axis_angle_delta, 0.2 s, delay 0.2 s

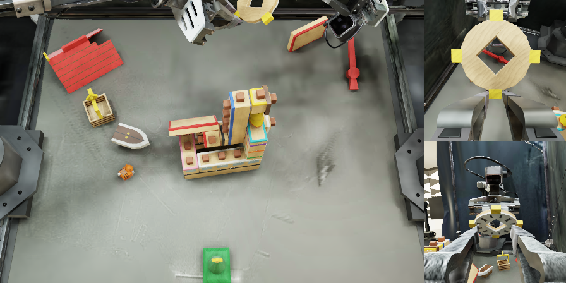R 254 -164 293, -24 92 31, 96 28 -9, 36. L 210 -21 261, 19 -81 -55, -95 -29 10, 15. Camera -267 12 839, 38 0 -92, 1 -100 0

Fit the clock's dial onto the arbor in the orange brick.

right position: 0.0 1.1 0.6; rotation: 0.32 -0.51 0.80 0.3; gripper: 3.5
left position: 0.1 -0.1 -0.1; rotation: 0.70 -0.55 0.45 0.1; gripper: 0.0
